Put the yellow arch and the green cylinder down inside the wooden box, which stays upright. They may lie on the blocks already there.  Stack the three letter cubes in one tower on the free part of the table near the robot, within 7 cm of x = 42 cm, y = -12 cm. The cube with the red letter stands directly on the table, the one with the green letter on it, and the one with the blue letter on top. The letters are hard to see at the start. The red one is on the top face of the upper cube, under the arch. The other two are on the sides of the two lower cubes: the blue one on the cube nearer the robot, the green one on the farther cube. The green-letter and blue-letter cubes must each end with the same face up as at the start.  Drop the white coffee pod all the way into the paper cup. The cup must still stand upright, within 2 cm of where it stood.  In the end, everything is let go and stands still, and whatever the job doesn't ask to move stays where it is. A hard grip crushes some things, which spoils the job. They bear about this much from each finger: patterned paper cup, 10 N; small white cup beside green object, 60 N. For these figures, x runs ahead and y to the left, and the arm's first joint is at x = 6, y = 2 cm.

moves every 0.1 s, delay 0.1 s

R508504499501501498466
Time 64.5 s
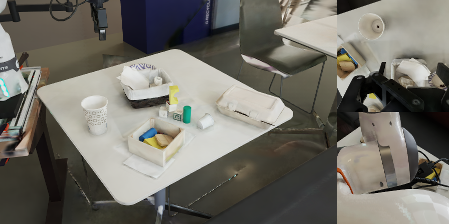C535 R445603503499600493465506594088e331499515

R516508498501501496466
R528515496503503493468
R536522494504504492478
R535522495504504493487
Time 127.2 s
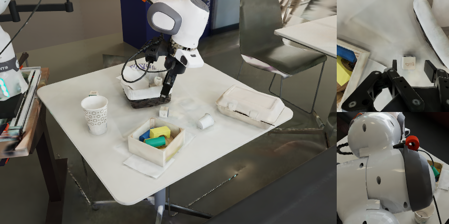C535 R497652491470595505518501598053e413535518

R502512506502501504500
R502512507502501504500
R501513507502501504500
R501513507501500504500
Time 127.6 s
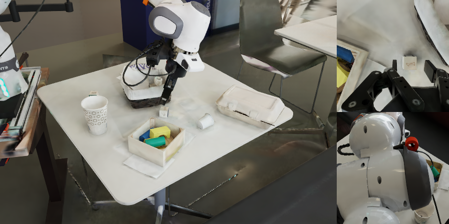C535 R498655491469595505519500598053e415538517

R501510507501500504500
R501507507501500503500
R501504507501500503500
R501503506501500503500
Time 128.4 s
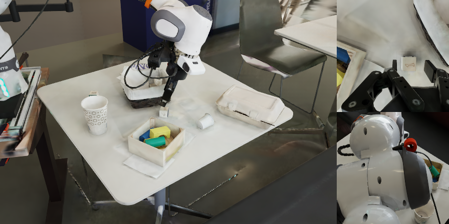C535 R498657492467594506519500598053e416540517

R501502502
hold
hold
hold
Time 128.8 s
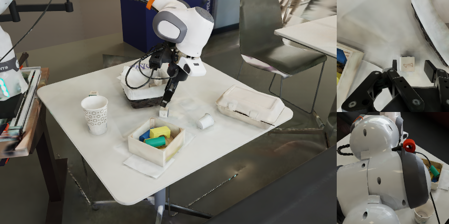C535 R498658493466594506519500598053e417542517

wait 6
R499510500
R500521500
R501532500500499500500
R503540499
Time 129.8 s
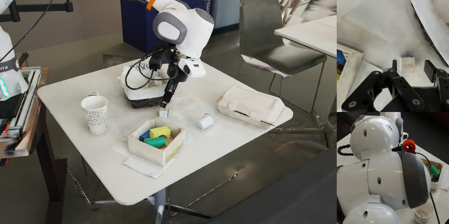C535 R497660493465594507520500598053e417543517

R506532498
R507522498
R508511498500498497500
R509505498500499497500
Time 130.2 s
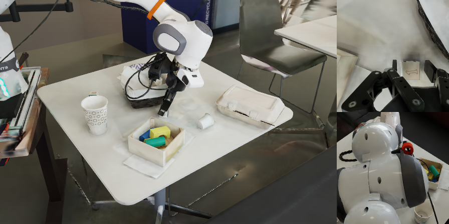C535 R496668493464593507519500598053e419547517

R508503498500499497500
R507504498500499497500
R505505498
R502505499
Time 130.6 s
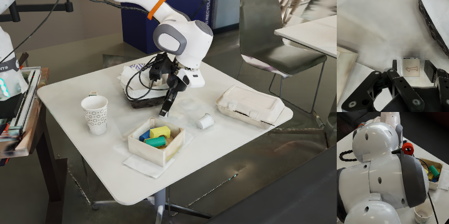C535 R498668493465594507519500598053e420547517

R500504500500499499460
R499503500500499500460
R498501500500499500460
R498500500500499500460
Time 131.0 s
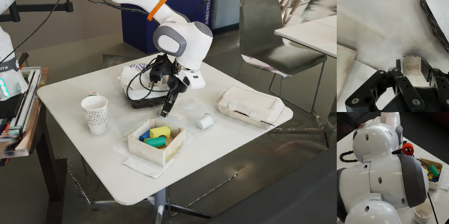C535 R498670493466594506519500598037e420548517

R499499500500499500469
R499499500500499500470
R499499500500500500470
R499499500500500500470
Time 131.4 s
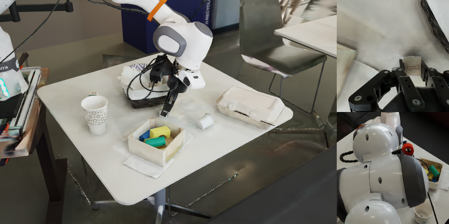C535 R498670493466594506518500598030e420548517

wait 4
R499487500
R499474500
R496452499500499500490
R491433498
R472425492500497502490
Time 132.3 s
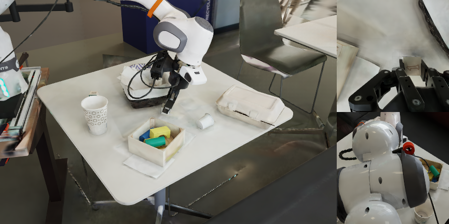C535 R500664493468595507518499598030e418544516

R455426486499496503490
R442445483499496504490
R435464484499496504490
R434479485499496504490
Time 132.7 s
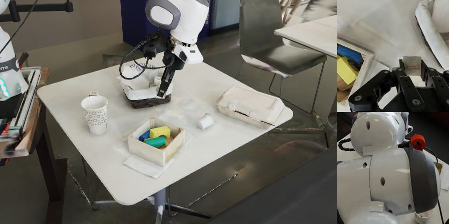C535 R493645489469595507516498599030e410531516

R448489489498497503490
R451493491498497501490
R451493492497497500490
R447492491497496500490
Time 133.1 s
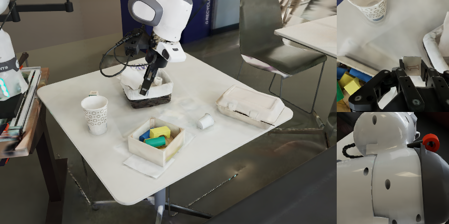C535 R479643485466594507514498599030e402522516

R456490493498497500490
R455489498498497500490
R454488503498497499490
R449489507498496499490
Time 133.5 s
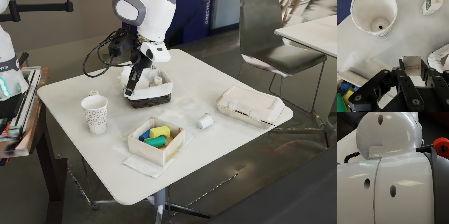C535 R467642484465594506512498599030e395515516

R458489506498497499490
R459489512498497499490
R460489517498497499490
R458489522497498499490
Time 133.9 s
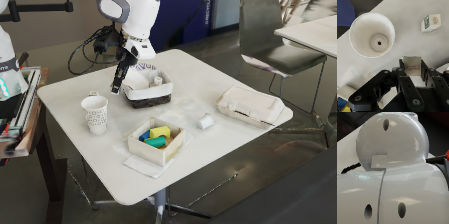C535 R455641487465594505509498600030e386509516

R466489518497499499490
R467490521497499499490
R467491523497500498490
R465492527497500498490
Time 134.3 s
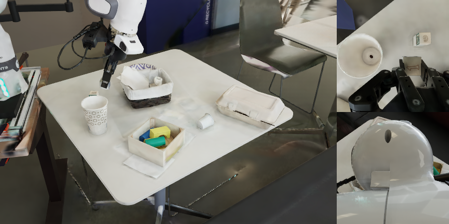C535 R445640495464593505506497600030e377505517

R472492522497500498490
R474499521497499498490
R477506518496499498490
R479510516496500499490
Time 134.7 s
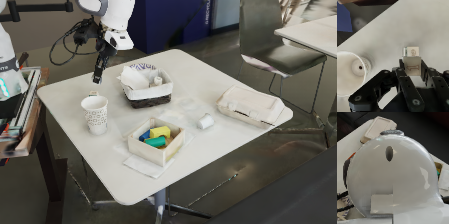C535 R437641503465594505504497600030e370502518

R481511514496500499490
R487507509497500499490
R493506504497500499490
R498505500497501499490
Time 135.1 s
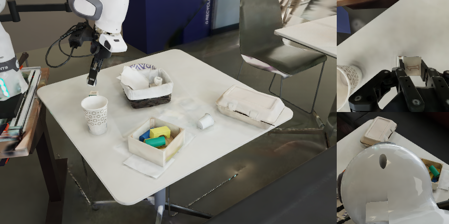C535 R431646508464593503503497600030e368501519

R501505498497501498490
R502506497497501499490
R503507497497501499490
R503508497497501500490
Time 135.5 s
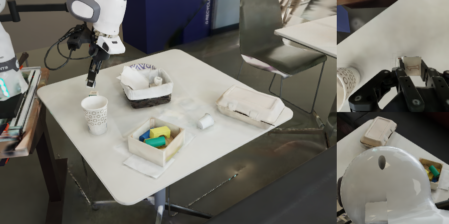C535 R430648509466594503502497600030e369501519

R504509498497501500490
R504507498
R504504498
R504502498
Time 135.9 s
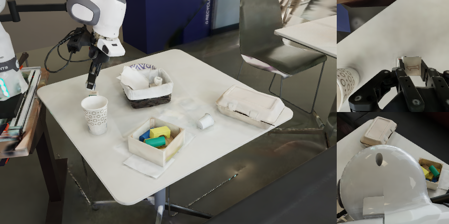C535 R429651508466594502502498600030e370502519

R505500498
R505499498
R505499498
R504499498
R504499498
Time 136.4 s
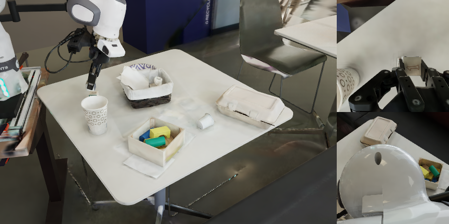C535 R429651508466594502503499600030e371502519

R503499498
R503499498
R502500498
hold
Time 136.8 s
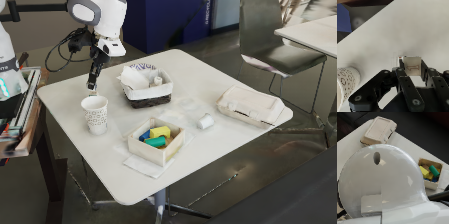C535 R430651508466594501503500600030e371502519

hold
hold
hold
hold
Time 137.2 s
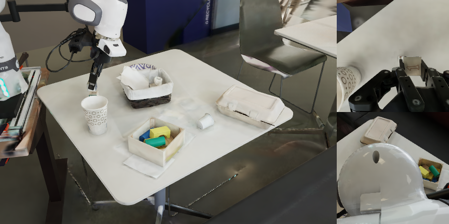C535 R431651508466594501503500600030e372502519

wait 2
R499502500
R500505499
R500508499
R501509499
R502508499
R503506500
